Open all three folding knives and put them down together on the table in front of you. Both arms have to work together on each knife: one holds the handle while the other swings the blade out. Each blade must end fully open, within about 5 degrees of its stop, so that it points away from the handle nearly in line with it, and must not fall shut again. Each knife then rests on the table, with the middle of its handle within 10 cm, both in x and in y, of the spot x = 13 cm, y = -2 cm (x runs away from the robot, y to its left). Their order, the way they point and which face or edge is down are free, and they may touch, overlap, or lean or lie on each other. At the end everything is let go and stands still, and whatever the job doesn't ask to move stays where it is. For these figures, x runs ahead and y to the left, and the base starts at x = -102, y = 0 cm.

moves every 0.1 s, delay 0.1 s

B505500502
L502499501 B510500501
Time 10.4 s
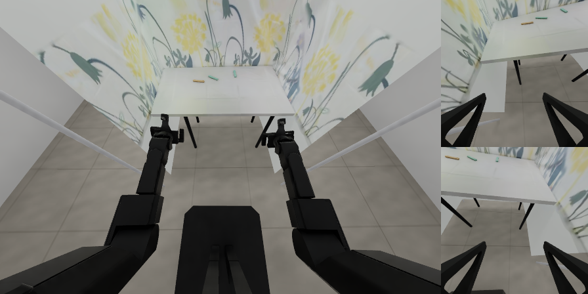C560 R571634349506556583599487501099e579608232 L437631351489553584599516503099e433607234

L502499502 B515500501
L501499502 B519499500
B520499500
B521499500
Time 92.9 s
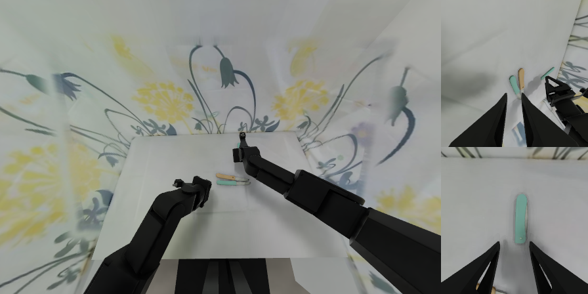C560 R528652324495591540599501510050e589593263 L488640282533583545525446581024e429603204

R509497507502503500500 L495495504
R509497508502503500500 L495495504
R507498506 L494495504
R506498504 L496496503
R503499503 L498497503
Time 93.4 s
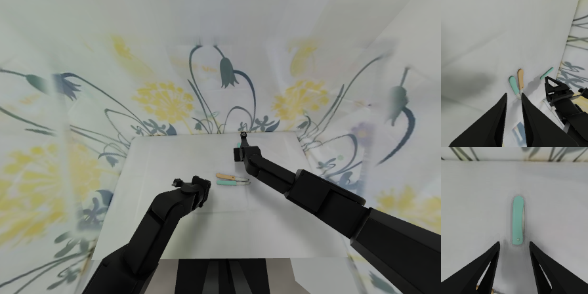C560 R529652325496591541600501509050e589593262 L487639283533583546526446580024e428603204

R501499502 L499498502
L499499502
hold
hold
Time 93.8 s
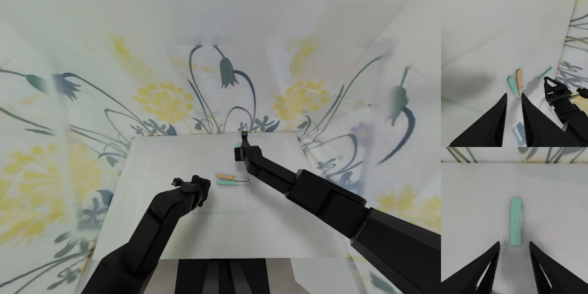C560 R530652326496591541600501508050e589593262 L487639283533582546526445580024e428603204

hold
R500505501500500500491
R500510501500500500491
R501512500
R499510498
R496508497
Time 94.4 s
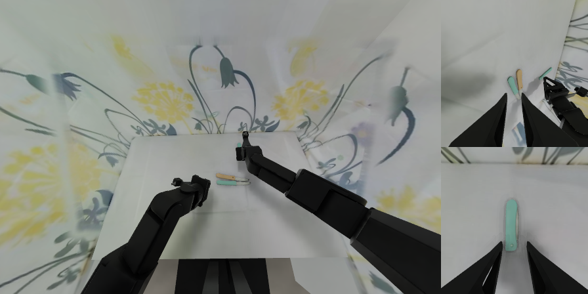C560 R532654328498590543600499507041e589593262 L487639283533582546526445580024e428603204

R494508497
R493509496
R494509495
R494509494
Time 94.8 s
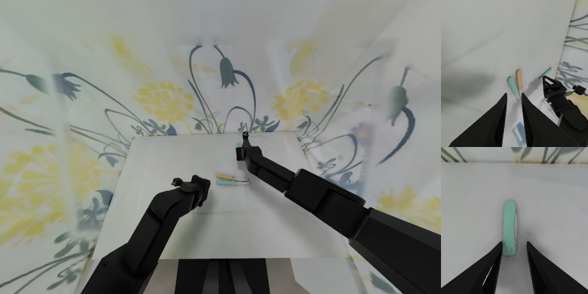C560 R532656329498590544600499508041e589593262 L487639283533582546526445580024e428603204

R494507493
R494505493
R493504494
R493503494
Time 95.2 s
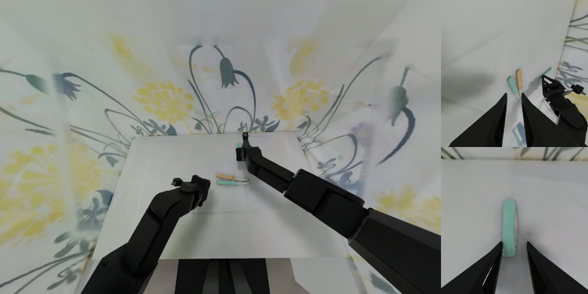C560 R532657329498590543600499507041e588594262 L487639283533582546526445580024e428603204

R493504494
R495503495
R498501497
hold
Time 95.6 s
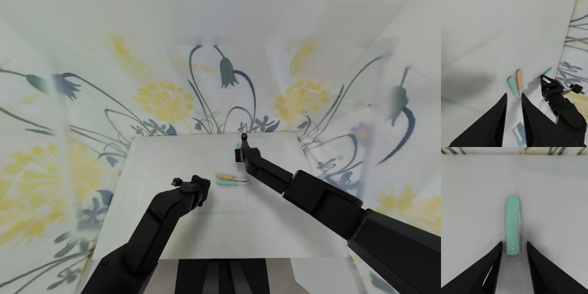C560 R531658327497591542600500508041e588594262 L487639283533582546526445580024e428603204

hold
hold
R499501500 L501497505500504499515
R499503500 L502494511501508498515
R499503500500501500488 L500490522503511499509
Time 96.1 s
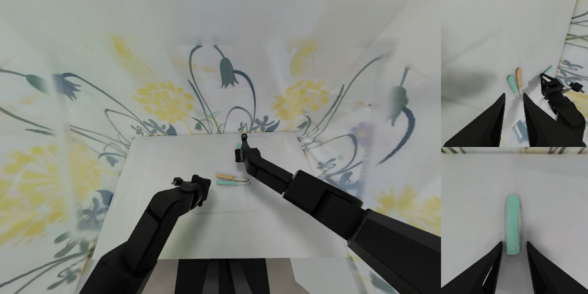C560 R531658327497590543600500508041e587594262 L487637286536581545528444578038e425603209

R500502499499501500488 L503489523503513498500
R500501500500500500464 L505490527502513498500
R502500501500500499471 L504493527501513499500
R502501500499500499480 L505493528501513498500
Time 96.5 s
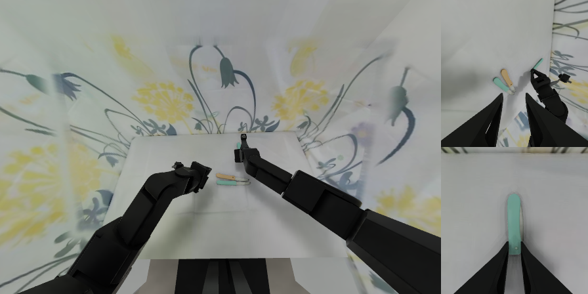C560 R530658327496590542600501508019e587595261 L489630297548577541539439569039e417601224

R502501501500500499482 L504495524501513499500e489492537
R500490500500499504482 L502499521501512500500e491491532
R497480498498498508482 L507499517500512498500
R492472490498497510490 L503502514500512499500
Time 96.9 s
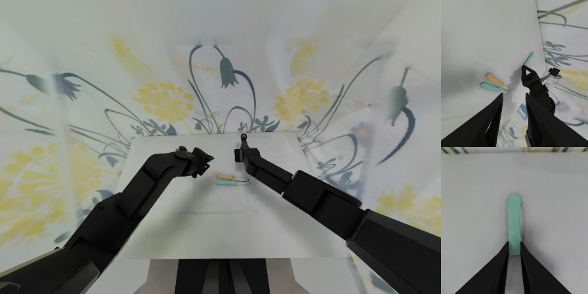C560 R530657326492592539600505508018e588594261 L491626306559573533548435559039e412597239

R485467486501496511490 L501504513500510500500
R479470483500496511490 L502506508499508500500
R477474479499496511490 L504506507499509500500
R477475479500496512490 L504505509500510499500e497491519
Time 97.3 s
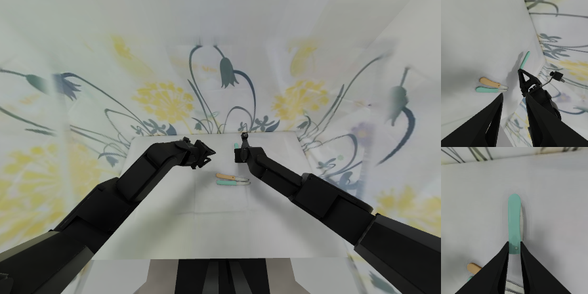C560 R523648320478590537597519512018e592594257 L493624311566571526553432551039e408592249

R484481482500497509490 L501506508500507501500e499494513
R487484482499497509490 L502508506499507500500
R485482482499496512490 L506508505500511499500
R486481480500496513490 L503510509501512500500
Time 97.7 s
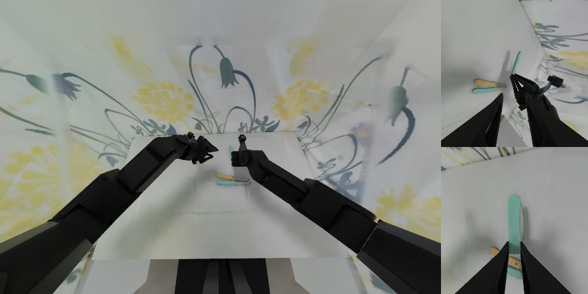C560 R515642312463587533593533515018e593596252 L496623314572567518556429541039e407589255

R489483481499496513490e507504478 L502510509501511500500
R495487490500497508490 L499512504499506502500
R498488493500499508490 L500513501499506501500
R497487492499497510490 L503510500500509500500
